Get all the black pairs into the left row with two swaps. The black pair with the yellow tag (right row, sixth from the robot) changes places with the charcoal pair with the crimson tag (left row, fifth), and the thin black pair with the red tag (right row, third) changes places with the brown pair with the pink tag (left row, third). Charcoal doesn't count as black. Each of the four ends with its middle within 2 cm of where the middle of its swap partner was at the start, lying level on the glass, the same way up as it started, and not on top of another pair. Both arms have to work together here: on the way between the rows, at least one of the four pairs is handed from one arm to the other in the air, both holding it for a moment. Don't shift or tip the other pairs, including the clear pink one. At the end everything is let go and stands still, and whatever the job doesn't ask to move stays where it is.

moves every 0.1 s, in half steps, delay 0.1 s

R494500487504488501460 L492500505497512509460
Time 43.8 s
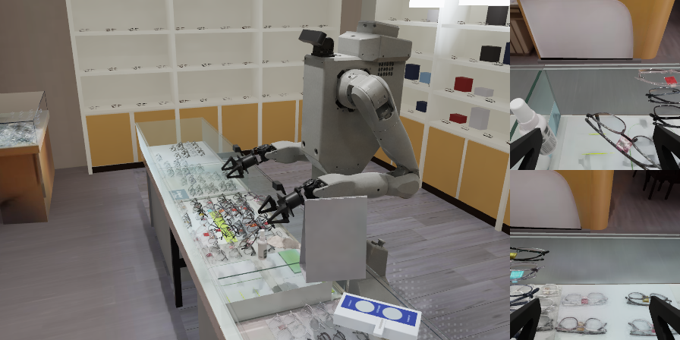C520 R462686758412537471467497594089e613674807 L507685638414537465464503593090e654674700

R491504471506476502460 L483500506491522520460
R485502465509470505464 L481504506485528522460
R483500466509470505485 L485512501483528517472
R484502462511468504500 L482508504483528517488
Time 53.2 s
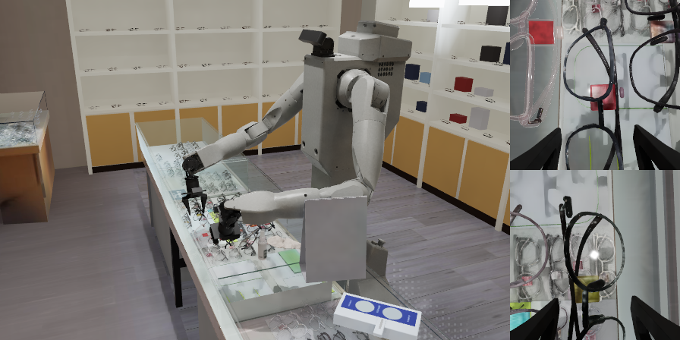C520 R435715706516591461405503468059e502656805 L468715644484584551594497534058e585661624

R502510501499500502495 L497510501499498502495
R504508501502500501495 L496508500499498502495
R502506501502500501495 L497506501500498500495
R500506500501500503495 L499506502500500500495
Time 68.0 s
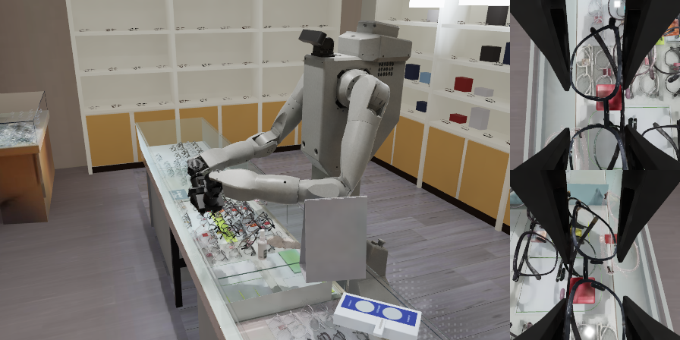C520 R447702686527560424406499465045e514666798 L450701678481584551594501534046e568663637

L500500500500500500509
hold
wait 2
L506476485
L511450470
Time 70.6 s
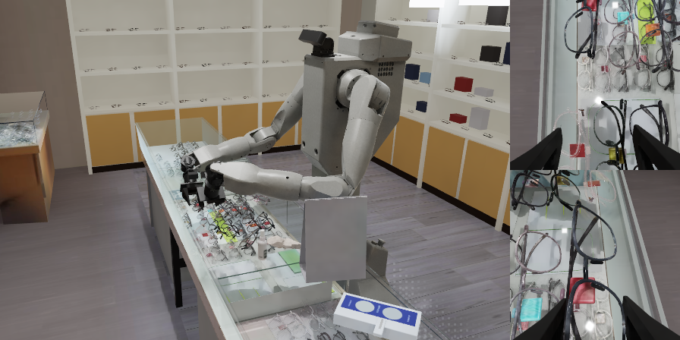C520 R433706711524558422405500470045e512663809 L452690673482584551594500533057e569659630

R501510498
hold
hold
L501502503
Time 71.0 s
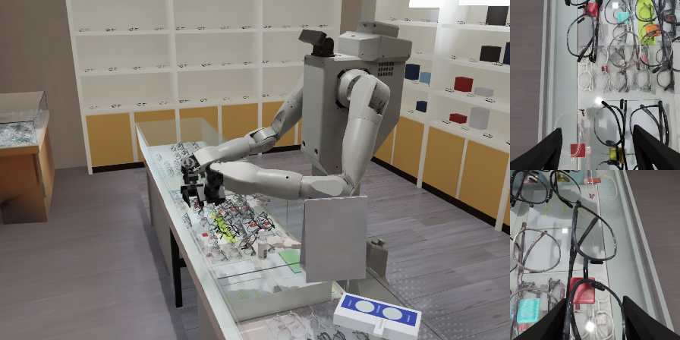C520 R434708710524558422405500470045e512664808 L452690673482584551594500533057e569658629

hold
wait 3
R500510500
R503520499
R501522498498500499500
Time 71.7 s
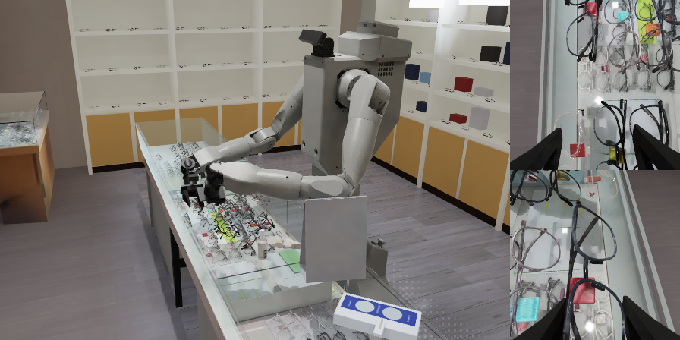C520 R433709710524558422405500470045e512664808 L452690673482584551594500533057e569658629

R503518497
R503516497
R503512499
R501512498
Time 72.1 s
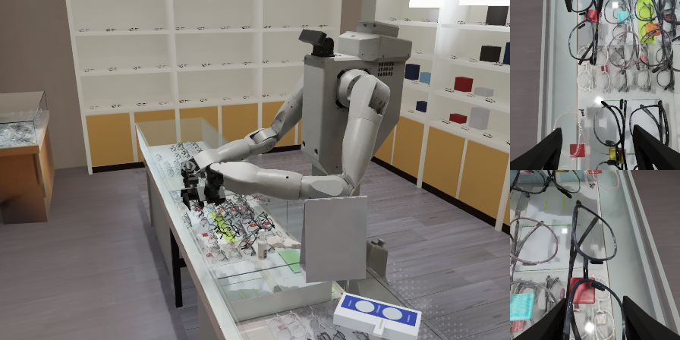C520 R434712710525557422405500470045e513664807 L453690673482584551594500533057e569658629

R501514498
R501510498
R501504498499500502514
R501502498499500502509
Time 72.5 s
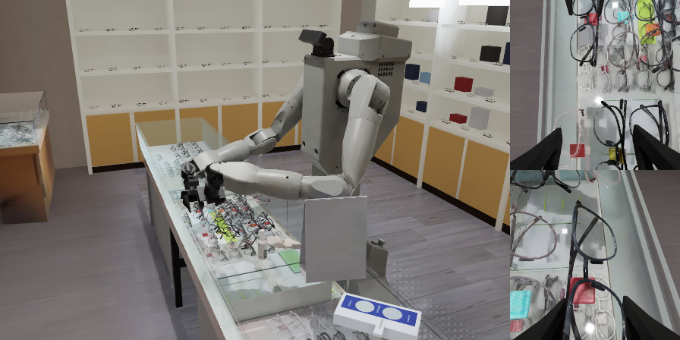C520 R433714710524557422405500470047e513664806 L452690673482584551594500533057e569658629

R503502499500500500505
R504502500
R504502500
R504502500
R503502499
R503502499
R503502499
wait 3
Le498482478
Le496462454
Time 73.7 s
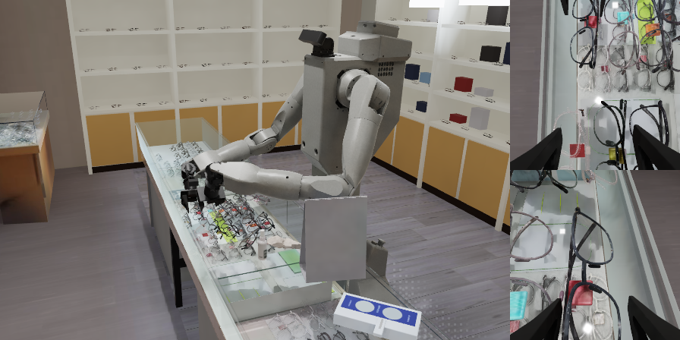C520 R433714710523557421404499471054e513664806 L453691674482584552594500533057e569657628

L499496491e494448442
L492490482e491440439
L495492490e488434440
L504502501e488432440
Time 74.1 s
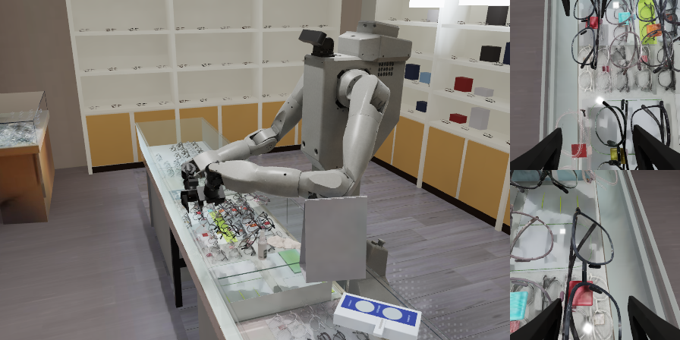C520 R433714710524557421404499471054e513664806 L452690673481584551594501533057e567649620

L505506498e487428442
L505506491e485420441
L500498487e482414444
L499496487e479410447
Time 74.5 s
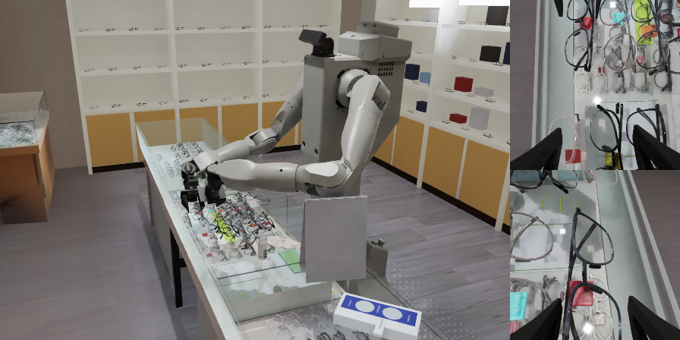C520 R433714710524557421404499471054e513664806 L453691674483584551595500532057e565639612

L500498489e477410453
L503506491e477410459
L503506492
L503504491
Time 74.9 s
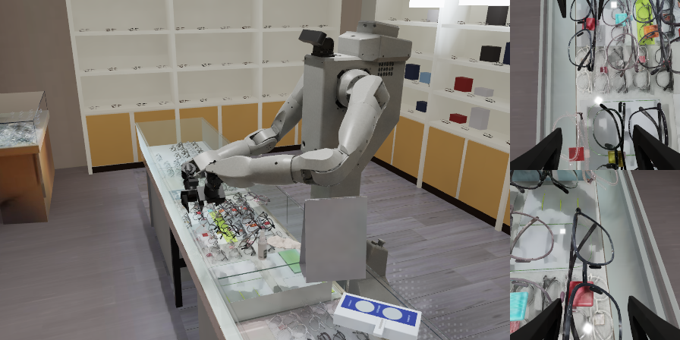C520 R433714710524557421404499471054e513665806 L452690674482584551595500532057e561627605

L505506493
L513518499
L508512501
L502504501
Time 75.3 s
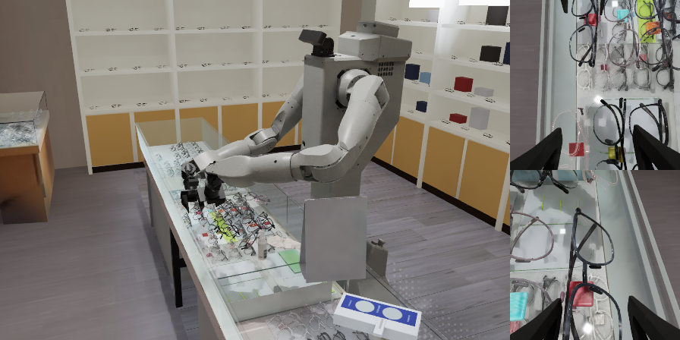C520 R433714710524557421404499471054e513665806 L453691673482584551594500533057e561624604

hold
hold
L504506500
L504506500
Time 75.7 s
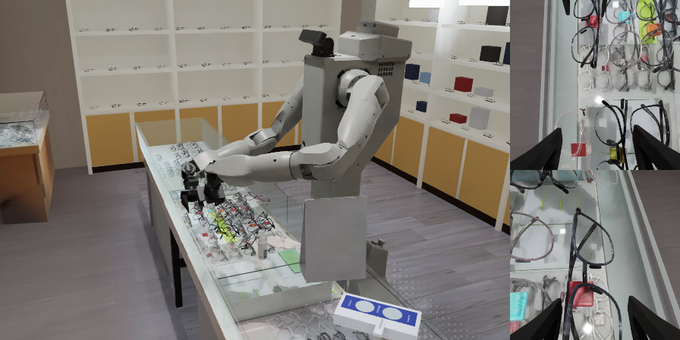C520 R433714710524557421404499471054e513665806 L452690673482584551594500534057e560623603

hold
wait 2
R500484500 L525504484497512497500
R498468499 L549510465493524495500
R497468503 L542506460492520497500
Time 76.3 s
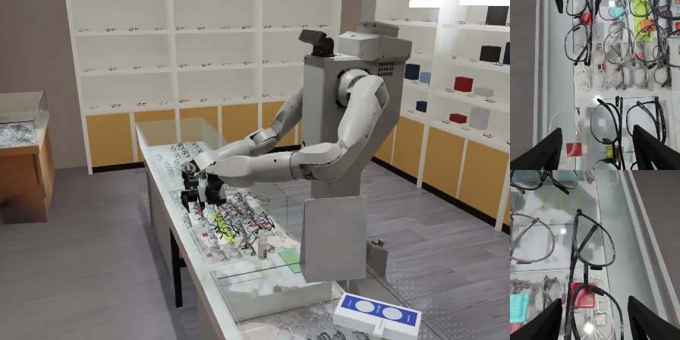C520 R434714709524557422405500470054e513665807 L456692672486585551596499528057e561622602

R489452507 L537500456492518499500
R488438510 L548500458490524498500
R485442512 L540500472492520497500
R513464517509500505500 L534502470494516500505
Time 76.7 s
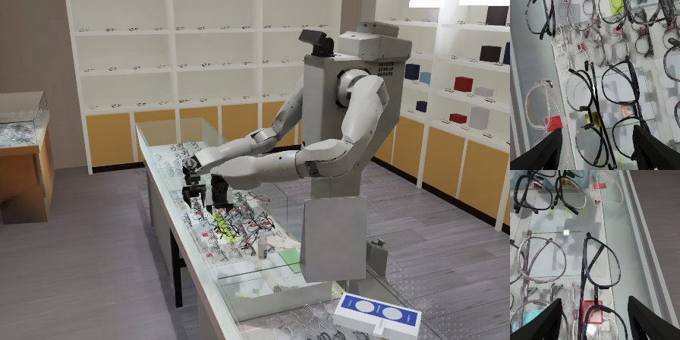C520 R436706708525557422405500469054e514664809 L465693664495588548599499513057e565618598

R542480524519500507500 L537502469492520499505
R565484526524498509500 L545504465490522498500
R566488529525500507473 L544504461492520499500
R562484529524500509473 L544502461492520499500
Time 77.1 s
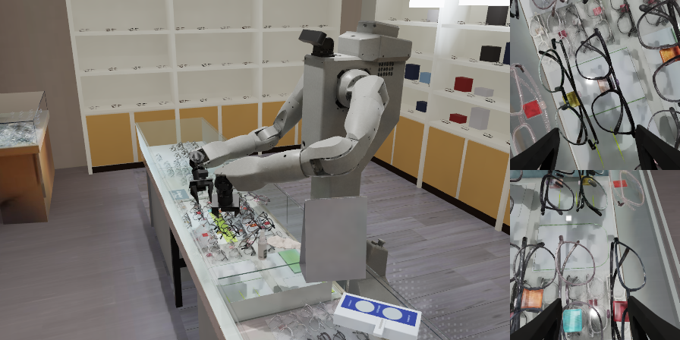C520 R446703711524567430405501469048e517664817 L473695658501590543600499500061e569615595

R557480530522500510484 L544502461492522499500
R557482530522498510500 L544502463492522499500e530500488
R560484528524498509500 L543502465491522501500e534504489
R561482527524500509500 L546508468491520501500
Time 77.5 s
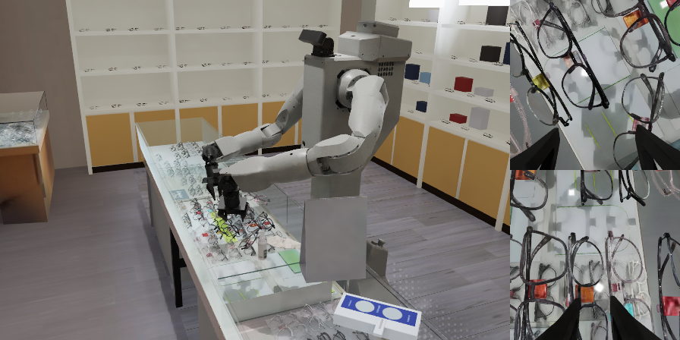C520 R460702715521579442405502468025e521663827 L480694650507592537599499485061e574613592

R555478525523500508500 L556518469492520497500
R549480524521498508500 L549514471492518497500
R537484522516498508500 L536506473494516500500
R525484518512500507500 L527502478496512500500
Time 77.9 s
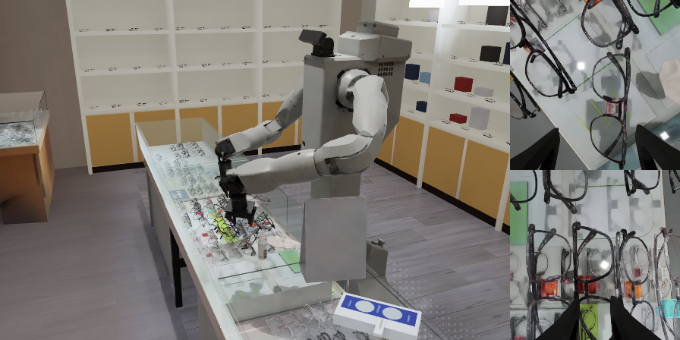C520 R473700718518588456406503467025e522660833 L489697645511594532596498472061e579612590

R514486514509502505500 L522504487496508499500e520510499
R500498511505500504500 L512510492e512518502
R491508507 L506520500
R485510505e514512492 L513532505
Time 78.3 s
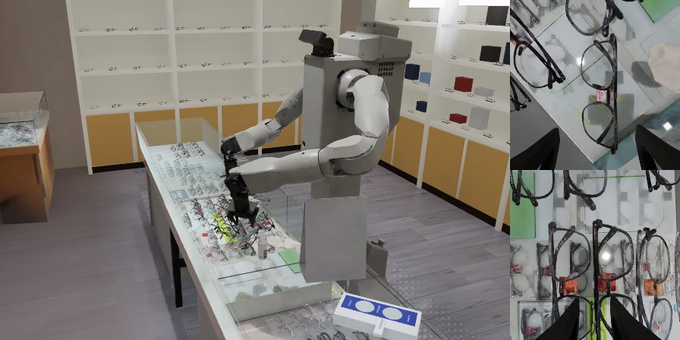C520 R478700719517590460406503467025e522659835 L491696642512595529595498467061e582613590

R485510505e516514491 L509528505
R492510499 L501520503
R498512499 L499516502
R493510502 L499518504
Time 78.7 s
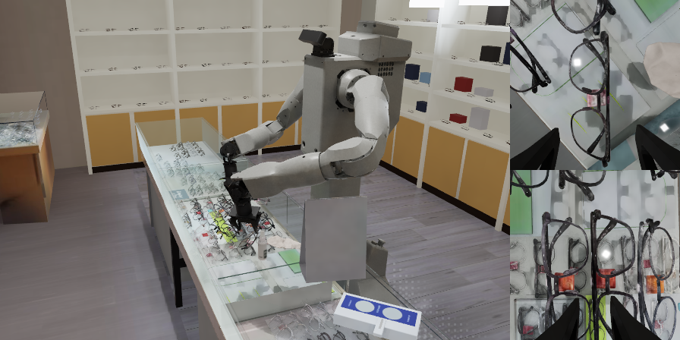C520 R477703720517591461406503467025e524661834 L493701641513595529595497468061e583614590

R489504502 L500514506
R489498502 L502510507
R489492502 L502506505
R489492502 L500504504
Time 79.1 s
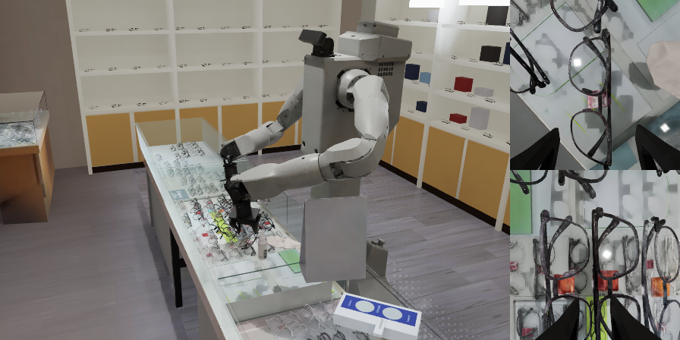C520 R477705720517591461406504467025e525662834 L493702641513595529595497468061e582615590

R489492502 L500504504
R489492502 L500502504
R490494503
R493496502
R496498500
hold
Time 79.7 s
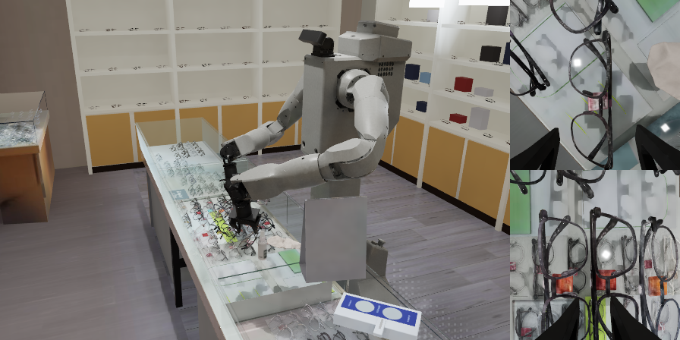C520 R477705720516591461406503467025e525662834 L493703642513595529594497467061e582615590

hold
R493500502500502500500
R487504501500504500500
R489522500
R496538500
R499542497500500500496
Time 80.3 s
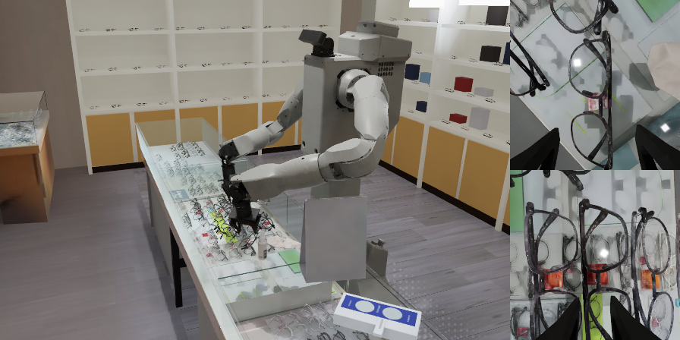C520 R474706721515591461405502469025e525662833 L493703642513595529594497467061e582615590

R501542496
R496526516e517508500
R489510536e515500516
R482508561
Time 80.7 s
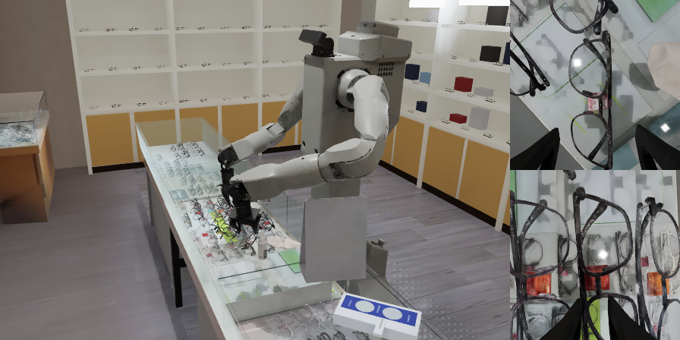C520 R473711721514590460405501469022e527663833 L493703642513595529594497467061e582615590

R481510576
R484508560
R484508560
R485506565
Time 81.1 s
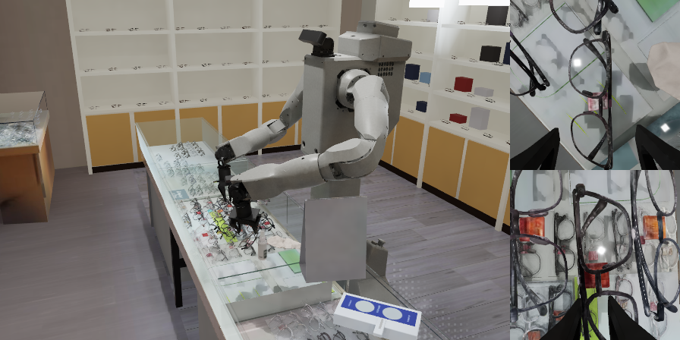C520 R468711733513591460405500469022e528660839 L493703642513595529594497467061e582615590

R491508554
R493494536
R500478511
R498480489501496498540
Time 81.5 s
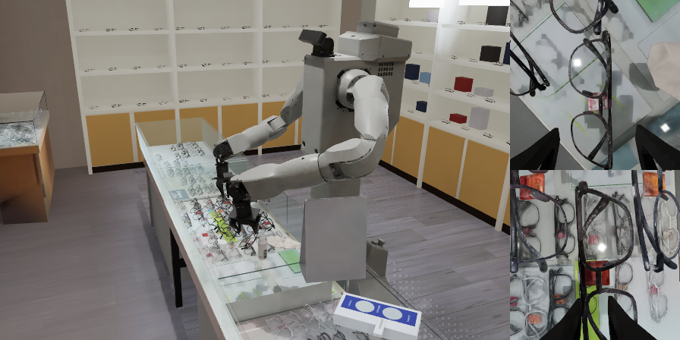C520 R465711741514591461405501469022e529657844 L493703642513595529594497467061e582615590

R489490479499490497540
R485500484500494500532 L497512501e500514506
R491504490499498502512 L497520503500502500500e497518508
R501508496 L500526506
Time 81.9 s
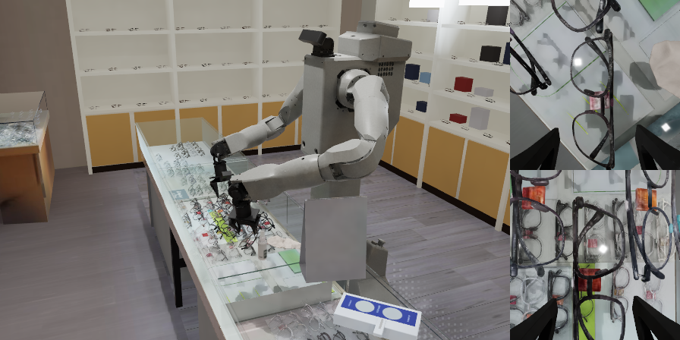C520 R464709739516591461406502466063e526657842 L492703641512595529595498467061e582616591

R507512498 L502522507
R507512498 L499516504500502500500
R504512500 L496514500
R503512499 L495516502
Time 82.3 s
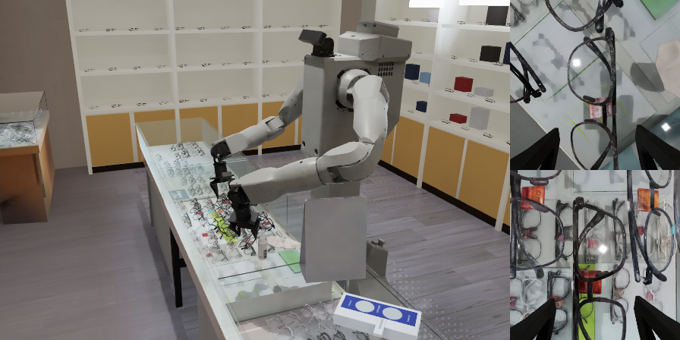C520 R464710739516591461406502465065e526657842 L492707642514595528594497466061e581618592

R503512499 L497516503502502501500
R504508500 L501510503
R504506500
R504504500
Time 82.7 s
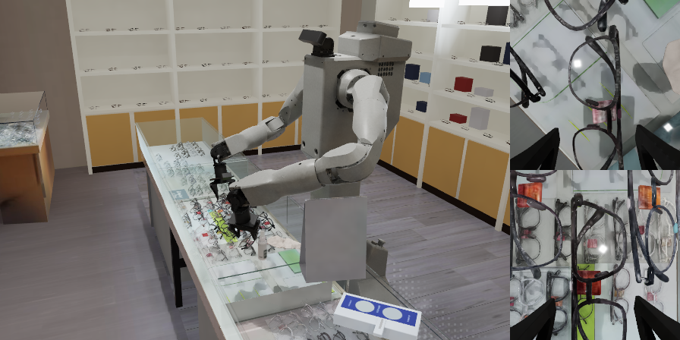C520 R464711739516591461406502465065e526658841 L492709643514595529594497465061e580619593

R503504499
R503504499
R503502499
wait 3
R498510499 L501518498
R496520500501500498500 L503536499498498499500
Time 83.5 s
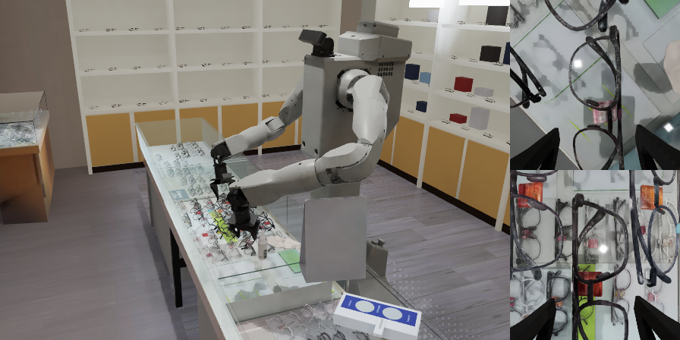C520 R464711738516591461406502465065e526658841 L492710643513595529594498465061e580619593

R496522500 L505536498
R498516499 L506526507
R498510499 L500514504
R498508499 L497508503
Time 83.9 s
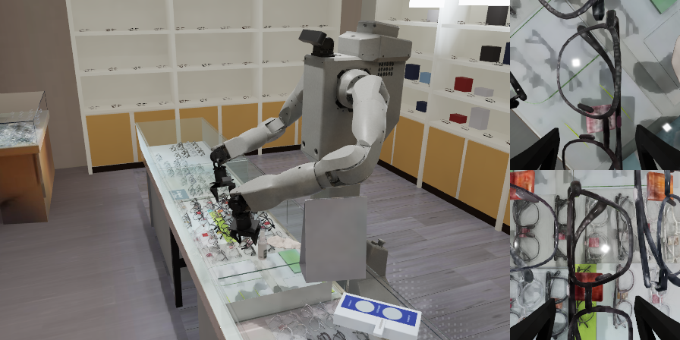C520 R464715739517591462406503465065e527659840 L493715642514595528594496466061e580621594

R498508499 L497510503
R500508500 L497510503
R498508499500500500495 L497510503499500502495
R500508500500500500495 L497510503499500502495
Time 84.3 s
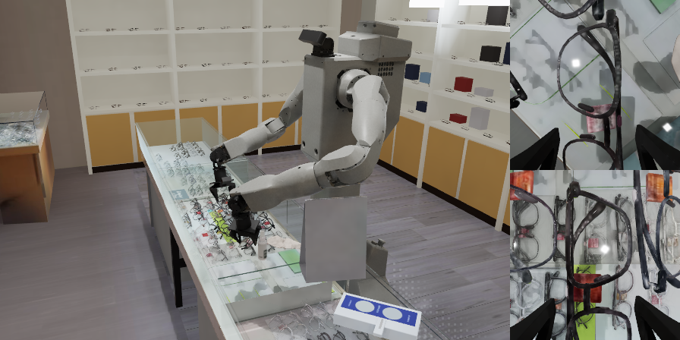C520 R464715738518591461406503465064e527659840 L493715642514595528594497465060e580621594

R498506499499502502495 L499508504500500500495
R496506500499502502495 L502508501500500500495
R496508500499502502495 L502508501500498500495
R496506500499502502495 L504508501498500499495
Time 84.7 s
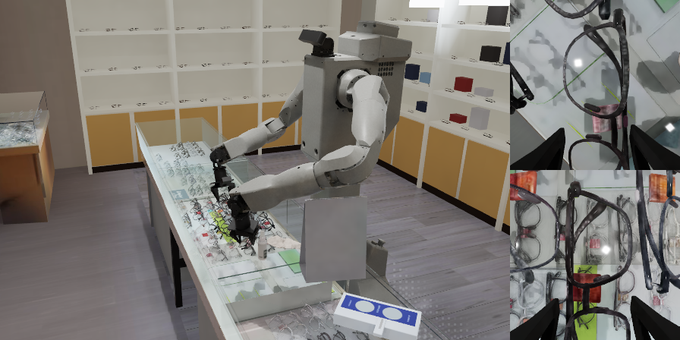C520 R464715739519590461407504464057e527659840 L492715643513595529594498465051e579621594

R496506500501502503495 L506508500499500497495
R496506500501502503495 L506508500499500497495
R494506500501502503495 L506508500499500497495
R494506500500502504495 L506506500499500497495
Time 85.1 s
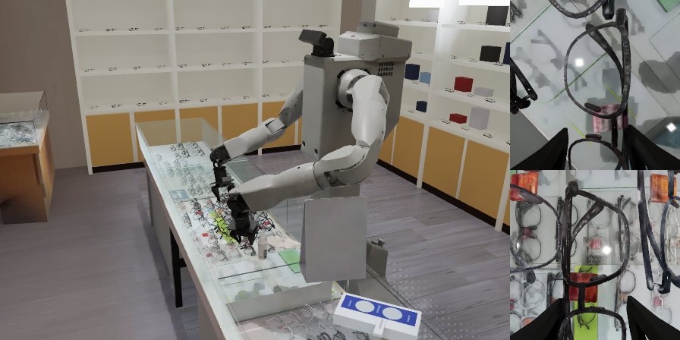C520 R465715739519590461407504464052e527659840 L491715643512595529594499465047e579621594

R494506498500502504495 L506508500499500497495
R494506500501502503495 L507508498499498497507
R494484500499502502507 L506484500
R492462499 L504464500
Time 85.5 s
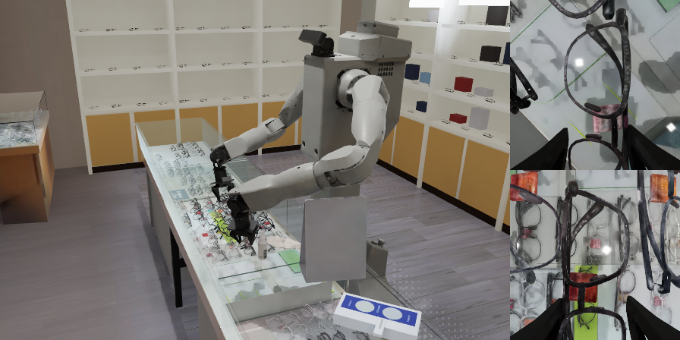C520 R465715738519590461406504465052e527659840 L491715643512595529594498465047e579621594

R494430500495500513500 L503432497
R497406501492498523500 L497404497
R495434507496500518500 L488424487
R502478511 L488460487
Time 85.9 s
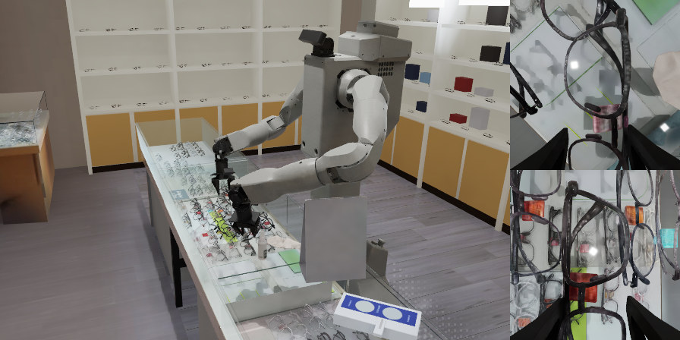C520 R463703737509590457407493465052e527657843 L493705645515595528593496465047e581618592

R505506508 L498492495
R506502502 L504500500
R501496503 L500496500
R499494502 L496494499
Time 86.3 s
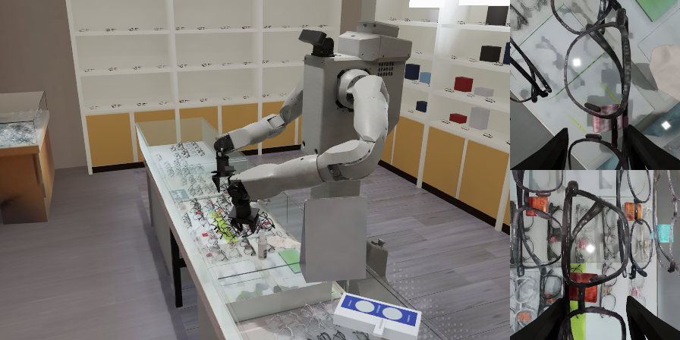C520 R464703738508591458407492465052e527656845 L493703643514595528594497465047e581616591

L496494499
L498494499
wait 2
R490500522499498502500 L484494526501494503500
R481500546499496504500 L468488552502486505500
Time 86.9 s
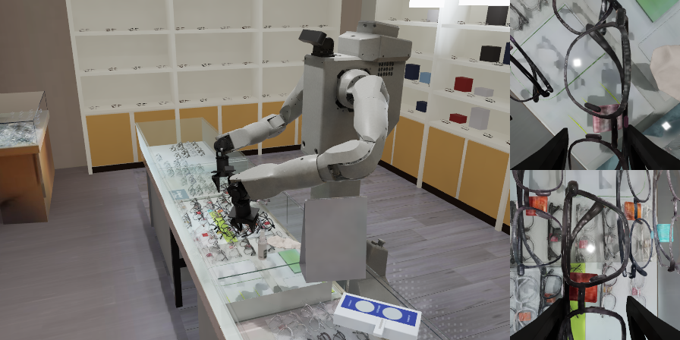C520 R464702738508590458407492465052e528655846 L492703643513595528594497467047e581617591

R477500551 L467486554504486508500
R478506560501498503500 L468488569505488508500
R479504558500496504500 L473492569504484508500
R477504562 L474496571502484507500
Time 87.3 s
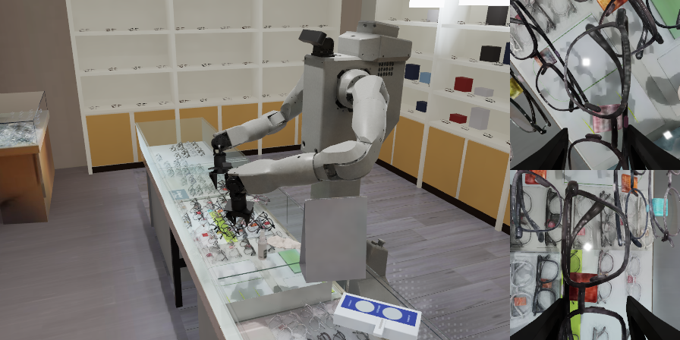C520 R459701747507590457408490463052e528651851 L486699652505595530598502478047e578618593

R477504562501498503500 L474494578504484508500
R475502557500498504500 L475494580504484508500
R481504551500496504500 L478496577504484508500
R491504531 L482500577502484507500
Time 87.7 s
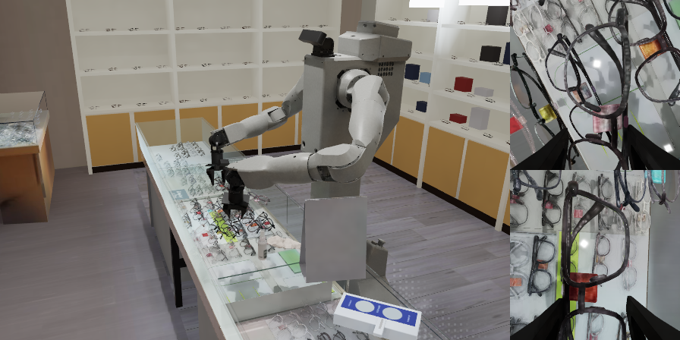C520 R455701758506590457409487461052e529647856 L480698665496595531599507491047e574621596

R497504514 L484500579502484507500
L487500581502484507500
L489502583504484508500
L492506585502484507500
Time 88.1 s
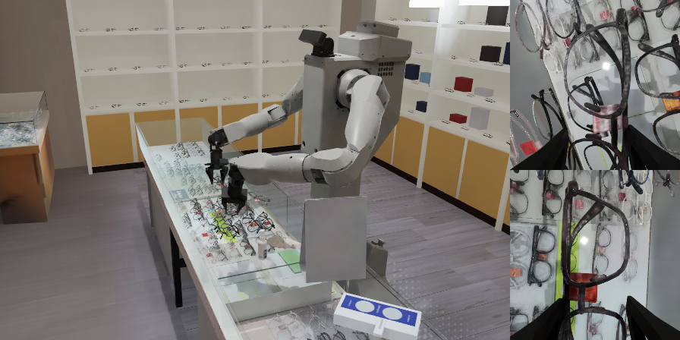C520 R454702761505591458409487461052e530645858 L476697679487594530599513504047e570626600

L495508583502484507500
L500508587502484507500
L502508588502484507500
L504512589502484507500
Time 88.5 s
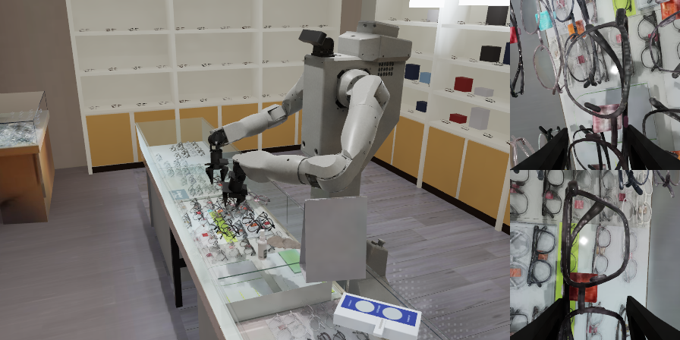C520 R454702761505591458409487461052e530645858 L473698693477593527597518517047e566633606

L505508562501492503500
L506508558501492503500e484526531
L501506556500488504500
L496504556500488506500
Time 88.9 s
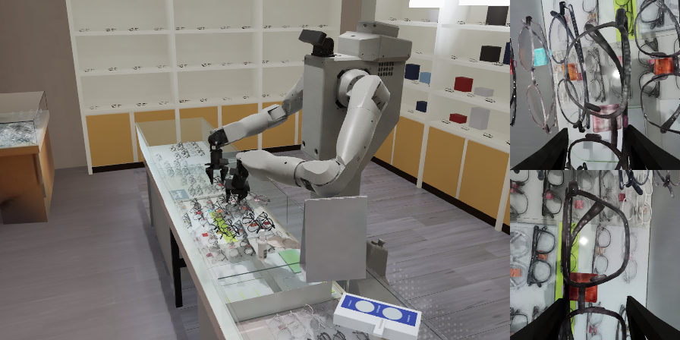C520 R454702761505591458409487460051e530645858 L473699705471592524594522528047e563640613

L505510555500492504500
L509508550499494502500
L497504520497496503500e427416484
L470492500495494509500e447436489
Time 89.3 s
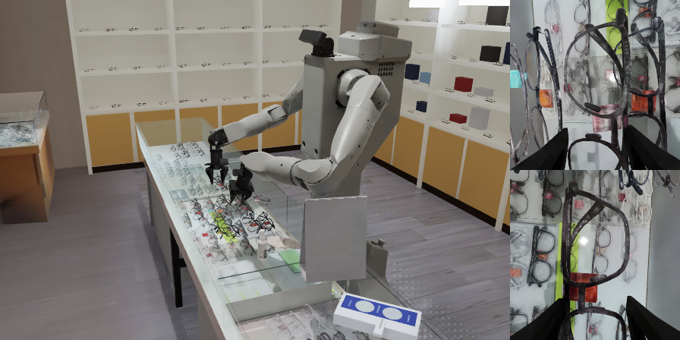C520 R454702761505591458409487460051e530645858 L478704715471592525593520531047e558638615

L475496493495496507500e468464495
L485504499
L499514504
L500520504
